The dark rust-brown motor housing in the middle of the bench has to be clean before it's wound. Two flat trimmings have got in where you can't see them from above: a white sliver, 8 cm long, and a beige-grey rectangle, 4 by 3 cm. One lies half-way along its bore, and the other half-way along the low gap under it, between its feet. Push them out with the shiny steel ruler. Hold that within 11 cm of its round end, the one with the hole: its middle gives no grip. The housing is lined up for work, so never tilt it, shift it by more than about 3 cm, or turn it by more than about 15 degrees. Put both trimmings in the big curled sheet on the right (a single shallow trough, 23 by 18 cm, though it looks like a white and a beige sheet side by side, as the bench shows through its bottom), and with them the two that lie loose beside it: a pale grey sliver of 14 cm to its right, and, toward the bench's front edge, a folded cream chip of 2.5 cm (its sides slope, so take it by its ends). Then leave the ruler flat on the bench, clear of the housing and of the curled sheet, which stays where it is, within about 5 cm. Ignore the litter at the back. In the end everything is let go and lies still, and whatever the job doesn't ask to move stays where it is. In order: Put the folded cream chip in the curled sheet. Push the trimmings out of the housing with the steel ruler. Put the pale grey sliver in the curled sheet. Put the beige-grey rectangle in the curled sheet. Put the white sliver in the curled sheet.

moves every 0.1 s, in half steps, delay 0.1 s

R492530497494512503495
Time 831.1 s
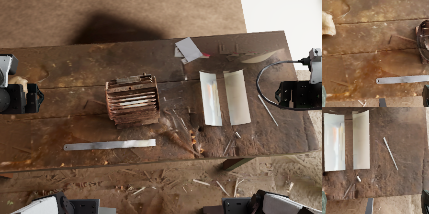C566 R594644322501589545600500497098 L415639319500587549600500500098

R484558494489526507495
R485558492489528507494
R483554490491536507494
R483554490493542505494
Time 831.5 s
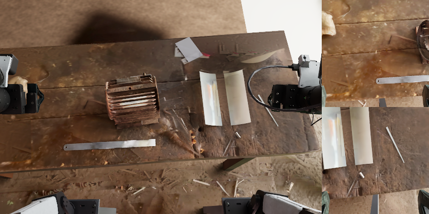C566 R592654322501593537599503489091 L415639319500587549600500500098

R485546488495538506494
R487552489493540507494
R485558490493544507494
R485550490493538505494
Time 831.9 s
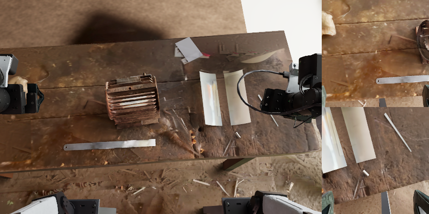C566 R589664320504595531596505473082 L415639319500587549600500500098

R485554490493540505494
R484562494493542505494
R487556493491538505494
R487560493489540507494
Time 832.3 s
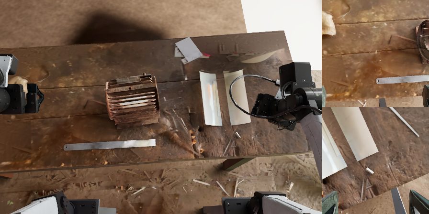C566 R585675319505597524590506456072 L415639319500587549600500500098

R484568496489542507494
R486562495489536505494
R485566492487538505494
R484570494489542507494
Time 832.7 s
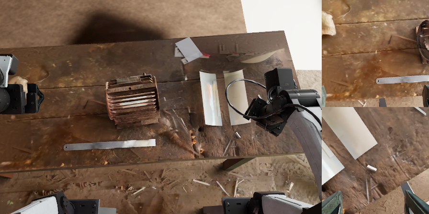C566 R583685318505599516581505441063 L415639319500587549600500500098

R486562495489536505494
R485564492487538507494
R482560496489536507494
R482562494489534507494
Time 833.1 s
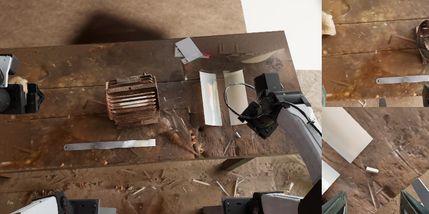C566 R581696317505599509569503428054 L415639319500587549600500500098

R485542492491526505494
R486534495493522505494
R488532499495520506495
R488534497495518506500
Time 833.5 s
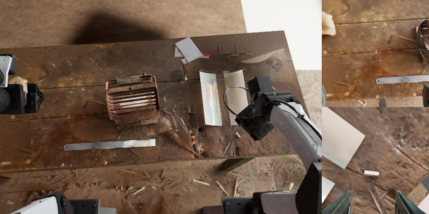C566 R580703317504600504559501419045 L415639319500587549600500500098

R488530495493516505500
R488524497495514506500
R488522497495512506500
R490522497495512506500
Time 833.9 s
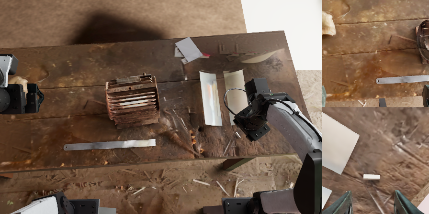C566 R579707316502600501553499415044 L415639319500587549600500500098

R490522497496512504500
R490520497498510504500
R492514497498508504500
R492510497
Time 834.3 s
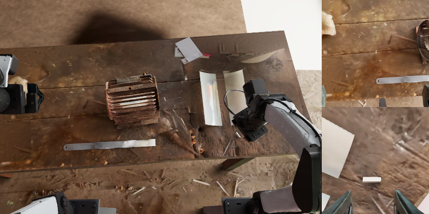C566 R578710316501600499550499413044 L415639319500587549600500500098

R494506499
R494506499
R496504500
R496504500
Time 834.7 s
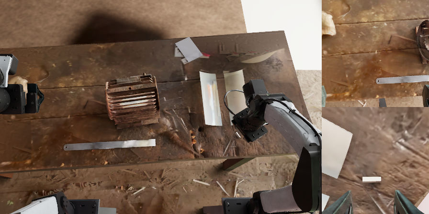C566 R578710316501600499549499413044 L415639319500587549600500500098

R496504500
R496504498
hold
hold
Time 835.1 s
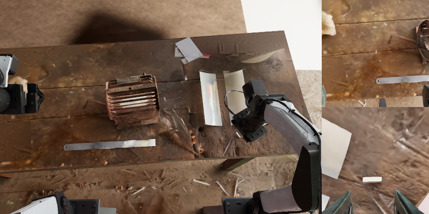C566 R578711316500600498548499412044 L415639319500587549600500500098

hold
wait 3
R498522502
R496544504500498502500
R498548498
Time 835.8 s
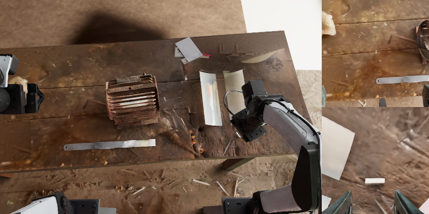C566 R577713317500600500548500412044 L415639319500587549600500500098

R499542492
R500522496
R500514496
R501514494
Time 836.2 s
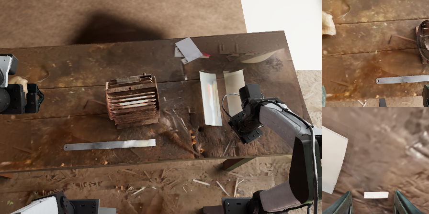C566 R577718317499600499548500412044 L415639319500587549600500500098

R501514494
R501514494498498500495
R501514494498498500495
R501514494498498500494
R501514494498498500494
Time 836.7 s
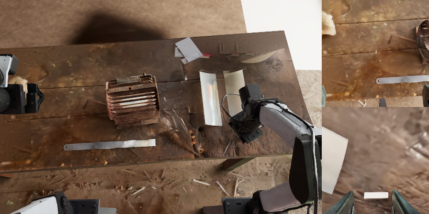C566 R577718317499600499548500412039 L415639319500587549600500500098

R501514494498498500494
R501514494498498500494
R501514494496498500494
R499514494496498500494
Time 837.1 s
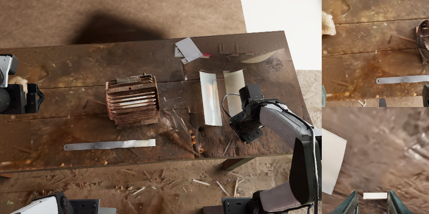C566 R577718317500600500548500412030 L415639319500587549600500500098

R498512496496498502494
R498512496496498502494
R498512496496498502494
R498512496496498502494
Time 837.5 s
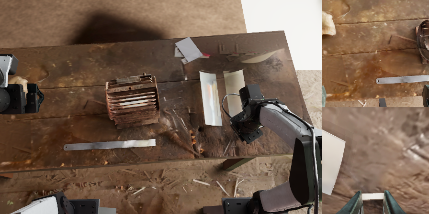C566 R578718317500600500548500412023 L415639319500587549600500500098

R498512496496498502494
R498512496496498502495
R498512496496498502507
R498470496
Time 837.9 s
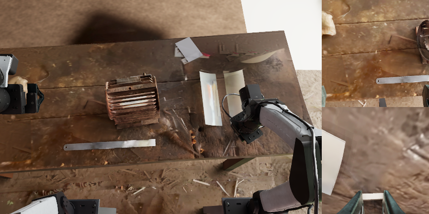C566 R578718317500600500548500412022 L415639319500587549600500500098

R498426496
R497428506
R498440536516498502500
R499460530516498502500
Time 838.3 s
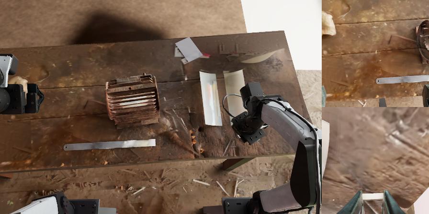C566 R577713313499600494548495412022 L415639319500587549600500500098

R500470520510498501500
R500470520510498501500
R500470518510498501500
R500474518510500499500
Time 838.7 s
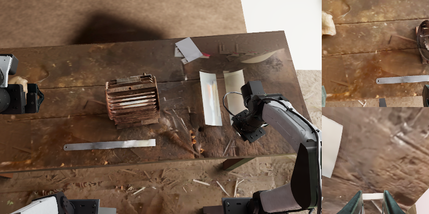C566 R577712315499600496548497412022 L415639319500587549600500500098

R501482512506500499500
R502492504
hold
hold
